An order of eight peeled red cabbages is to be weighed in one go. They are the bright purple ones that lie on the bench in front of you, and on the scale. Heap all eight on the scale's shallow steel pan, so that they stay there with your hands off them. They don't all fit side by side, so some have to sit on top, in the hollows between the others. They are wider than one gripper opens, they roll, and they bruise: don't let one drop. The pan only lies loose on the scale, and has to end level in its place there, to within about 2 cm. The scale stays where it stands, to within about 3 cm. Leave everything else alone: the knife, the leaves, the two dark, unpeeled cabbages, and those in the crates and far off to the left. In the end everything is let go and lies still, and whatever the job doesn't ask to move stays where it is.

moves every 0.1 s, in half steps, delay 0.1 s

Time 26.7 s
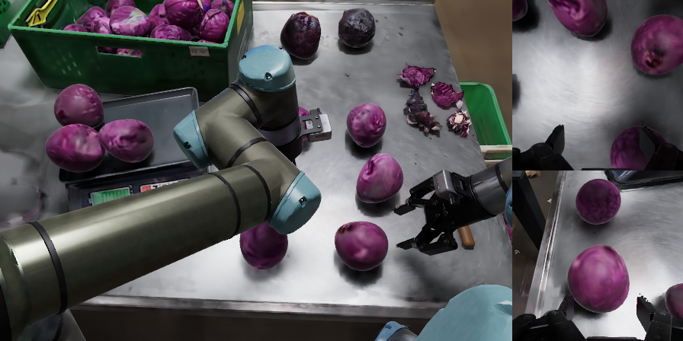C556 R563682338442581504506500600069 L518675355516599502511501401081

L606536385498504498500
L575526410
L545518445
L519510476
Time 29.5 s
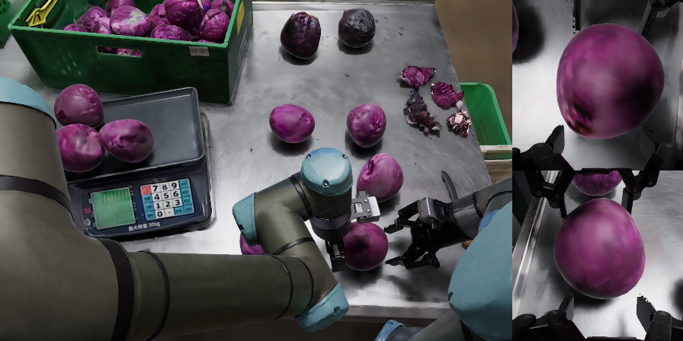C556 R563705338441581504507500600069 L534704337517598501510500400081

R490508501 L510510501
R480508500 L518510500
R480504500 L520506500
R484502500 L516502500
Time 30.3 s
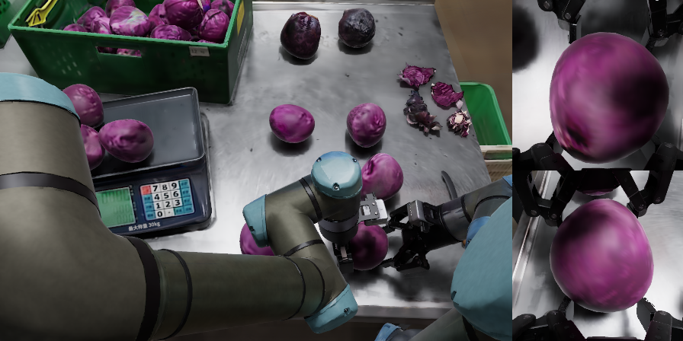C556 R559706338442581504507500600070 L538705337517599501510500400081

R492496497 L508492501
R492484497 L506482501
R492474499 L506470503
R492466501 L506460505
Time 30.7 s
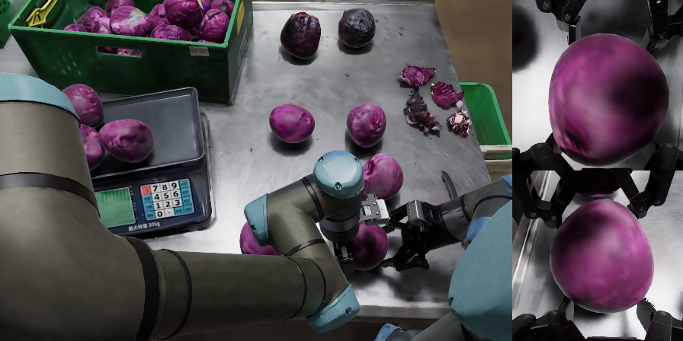C556 R558704338442581504507500600070 L538704337516599501510499400081

R492466501 L504462504
R490472501 L501466506
R488478503 L499472508
R488488503 L501482506
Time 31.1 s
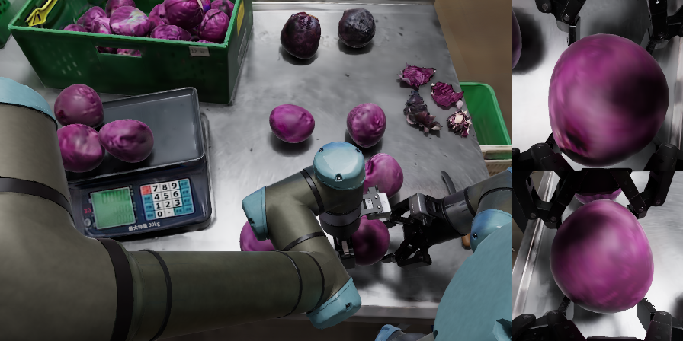C556 R557699338442581504507500600070 L537699337516599501510499400081

R492492501 L504488504
R494498497 L506492503
R494498497 L506494503
R494498497 L506494503
R494498497 L506494503
R494498497 L506494503
R494498497 L506494503
R494498497 L506494503
R494498497 L506494503
R494500497 L506494503
R494500497 L506494503
R494500497 L506494503
R485494504 L497490508
R477490509 L488484515
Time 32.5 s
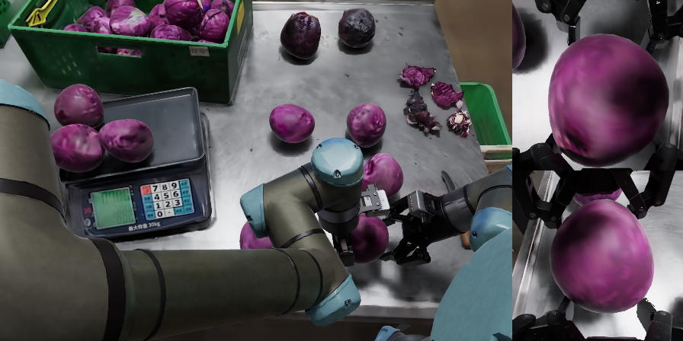C556 R557699339442581504507500600070 L536698338516599501510499400081

R472486513 L482482516
R471488511 L482482516
R470488513 L480484516
R468488514 L478484518
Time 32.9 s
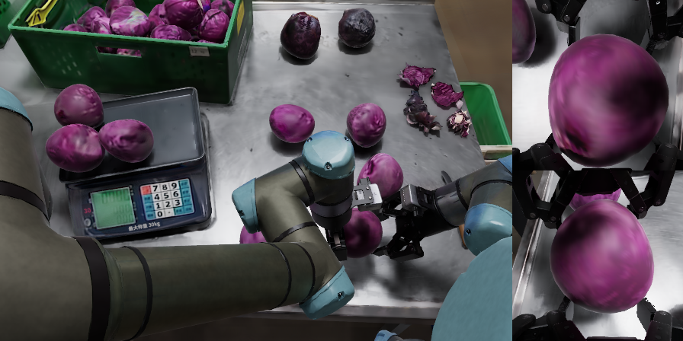C556 R553696341442581504508500600070 L532696340516599501510499400081

R468488514 L480484518
R468488514 L480484518
R468488514 L478484518
R466488514 L478482518
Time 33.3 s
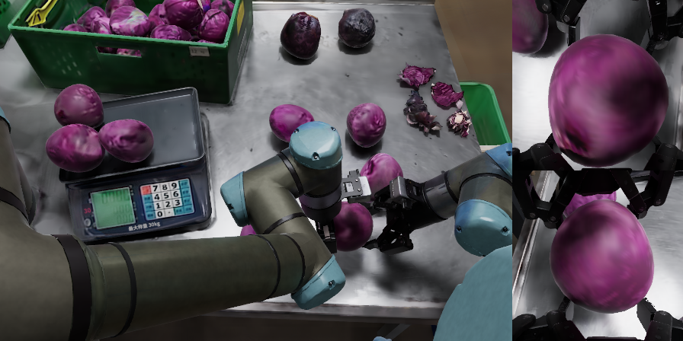C556 R548694344442581504507500600070 L527694343516599501510500400081

R468488514 L480484518
R470488515 L480484518
R470488515 L480484518
R468488514 L478484518
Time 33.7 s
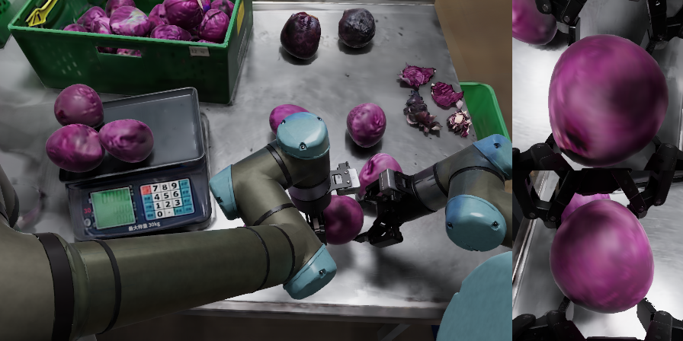C556 R542692348442581504508500600070 L522691347516599501510500400081

R468488514500498500500 L478484518502498498500
R468486514 L478484518
R468486514 L478484518
R468488514 L478484518
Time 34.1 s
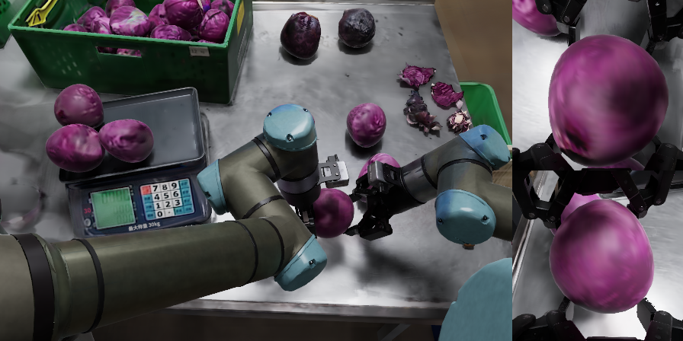C556 R538690350442582504507500600070 L518690349516599502511500401081

R468488514 L478484518
R468488514 L480484518
R470488515500498502500 L480484518
R468488514 L480484518500498498500
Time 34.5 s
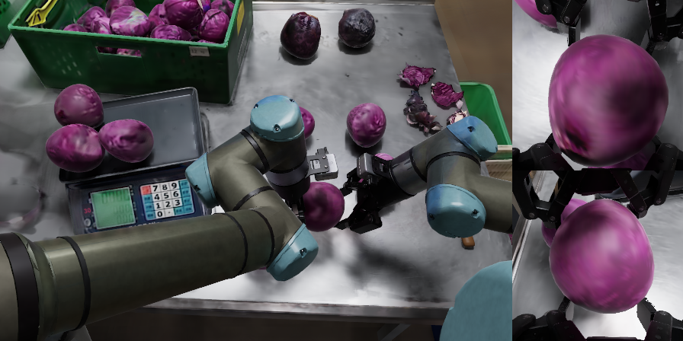C556 R534689353442582504507500600070 L513688352516599502511500401081

R468486514 L478484518
R468486514 L478484518
R468486516 L480482518
R468488516500498502500 L480484518
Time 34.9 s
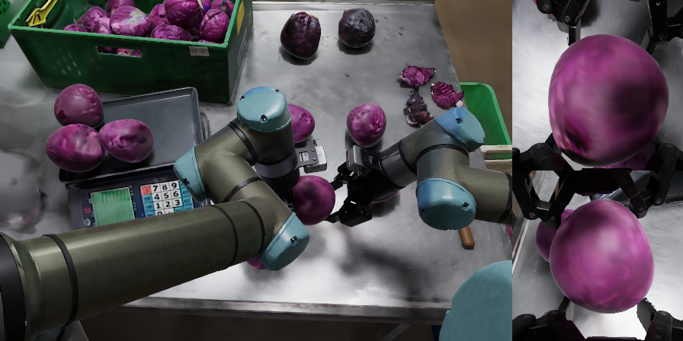C556 R529687356442581504506500600070 L508686355516599502512500401081

R470488515 L480484518
R470486515 L480484518500498498500
R468486514500498502500 L480484518
R468486516 L478484518
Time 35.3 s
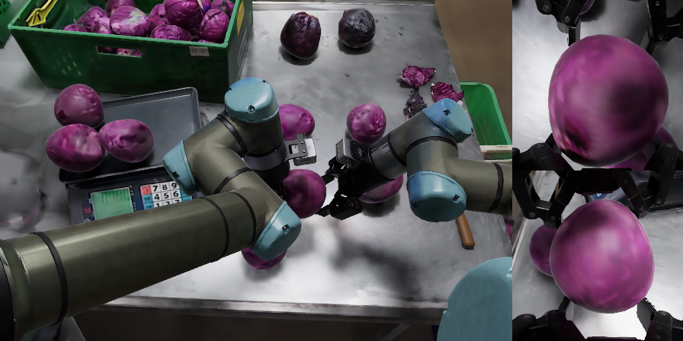C556 R524685359442581503505500600070 L504684357516599502513500401081

R468488516 L478484518
R468488516500498502500 L478482518
R468488516 L480484518502498498500
R468486516 L480484518
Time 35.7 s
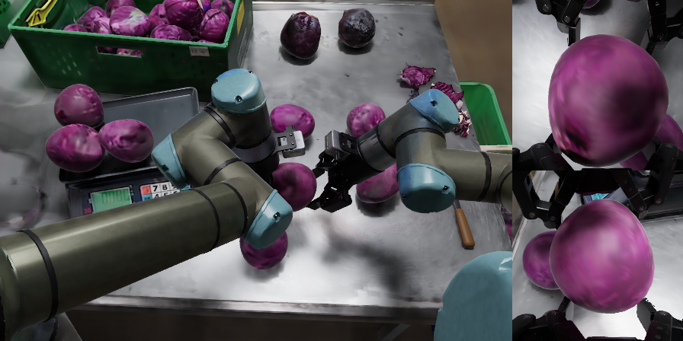C556 R519683362442581502504500600070 L499682360516599502513500401081

R470486515500498500500 L480486518
R468486514 L478486518
R470488515 L480484518500498498500
R468488514500498502500 L478484518
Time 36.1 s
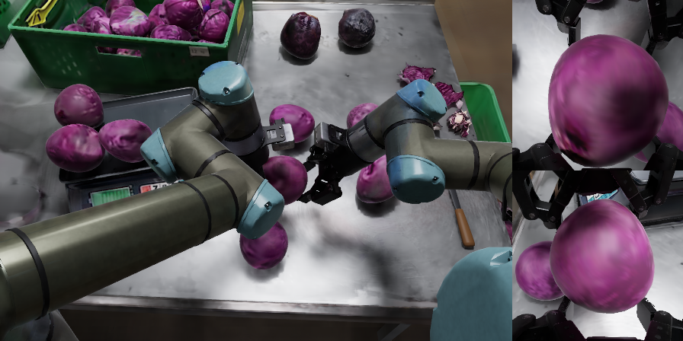C556 R515681365442581502504500600070 L494680363516599502514500401081

R468488514 L480484518
R468486514500496502500 L478484518
R468486516 L478484518
R468486516 L478484518500498498500
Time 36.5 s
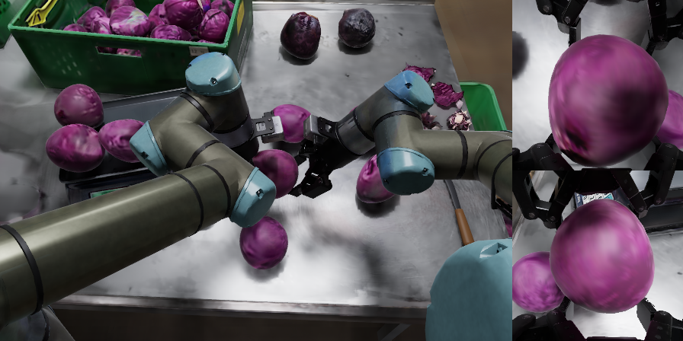C556 R510679368442581501502500600070 L490679366517599502515500401081

R468488514 L480484516
R470488515 L480484516
R468486514502498502500 L480484518
R468486516 L478484518502498498500
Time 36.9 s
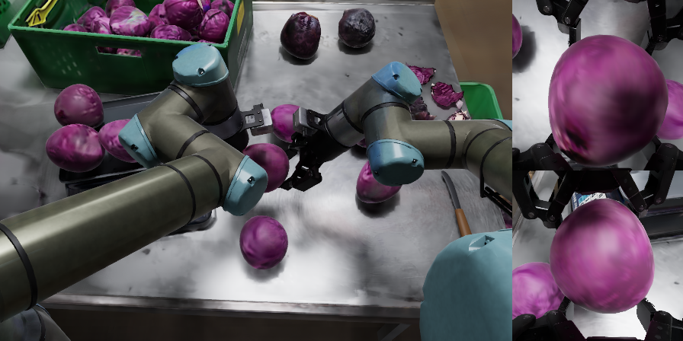C556 R505677371442581501502500600070 L485677369517599502516500401081

R468486516500496502500 L478484518
R468486514 L478484518
R468486514 L478486518
R468486514 L478486518500498498500
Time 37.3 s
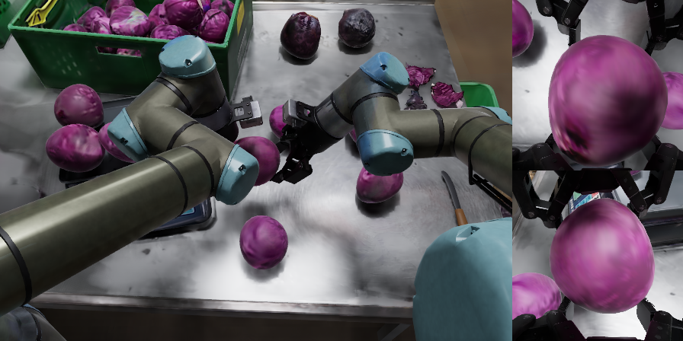C556 R501676374442581500500501600070 L480675371517599503517500401081

R468486514502498500500 L478486518
R468486514 L480486518
R468488514500496500500 L480486518
R468488514 L478484518500498500500
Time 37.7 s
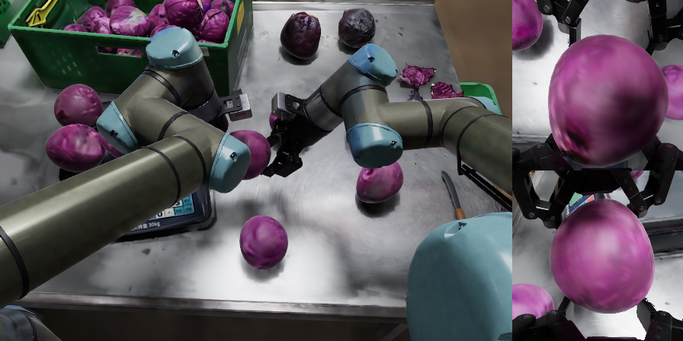C556 R496674377442581500500500600070 L476673374517599503518500402081

R468488514 L478484518
R468488514 L478486518
R468488514500498502500 L478488518
R468488514 L478488518500498498500
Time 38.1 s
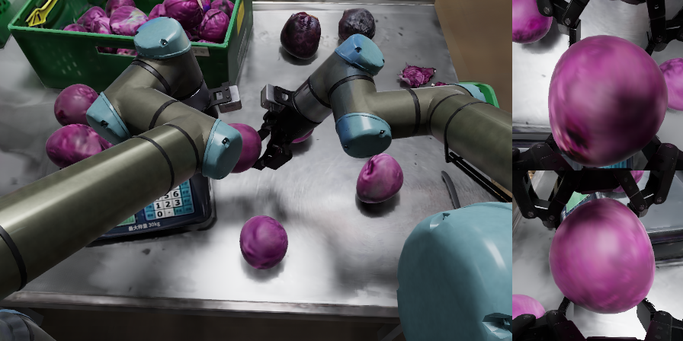C556 R490672380442581499498500600070 L470671377516599503519500402081

R470486513 L480486516
R470486515500496502500 L480486516
R470486513 L480488516
R468488514 L478488518502498498500
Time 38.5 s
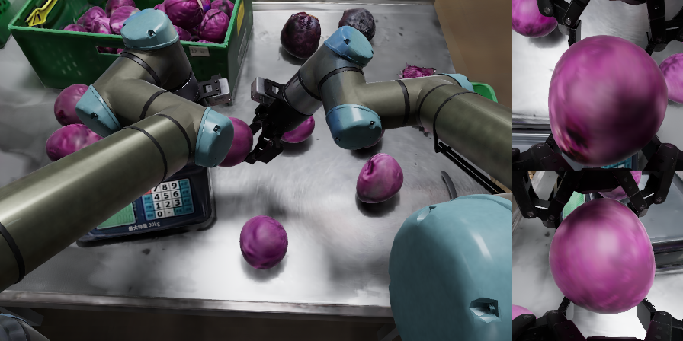C556 R486670383442581498497500600070 L466669380516599503520500402081

R466486514 L478488518
R466486514 L478486518
R468486514500498500500 L478484520
R468488514 L478488518
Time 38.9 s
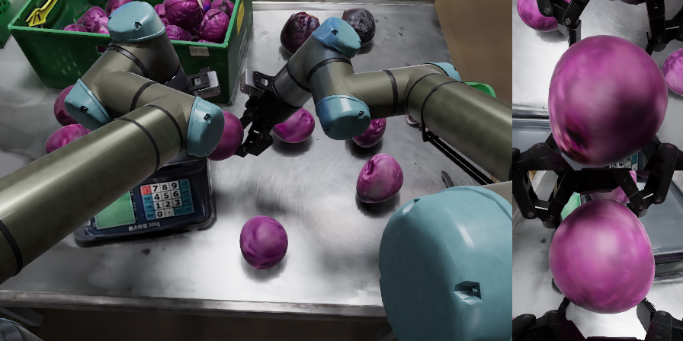C556 R481668386441581498497500600070 L461667383517599504521500402081

R468488512 L480488518500498500500
R468488512500496502500 L480488516
R468486512 L480486516
R466486514 L478486518
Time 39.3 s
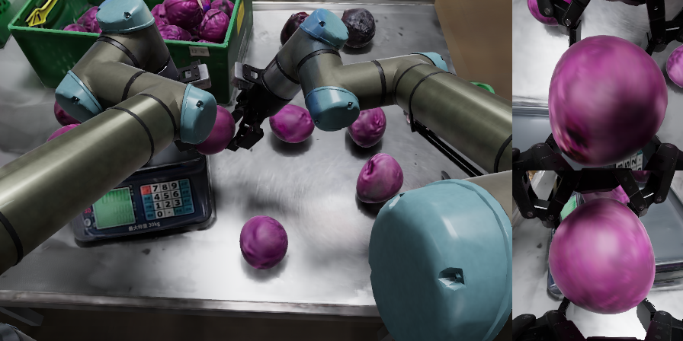C556 R477666389442581497495500600070 L457665385516599504522500403081

R466486514 L478488518
R468486514 L478488518500498498500
R468486512 L478488518
R468486514500496500500 L478488518
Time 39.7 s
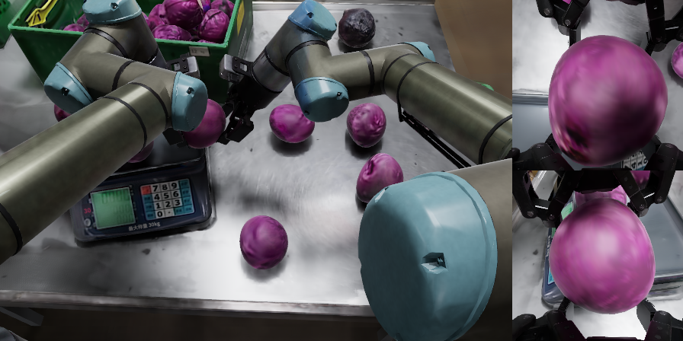C556 R472664392441581497495500600070 L452663388516599504523500403081

R468488512 L480488516
R468488512 L480488516
R468488512 L480488516
R466486514 L478488518500498498500
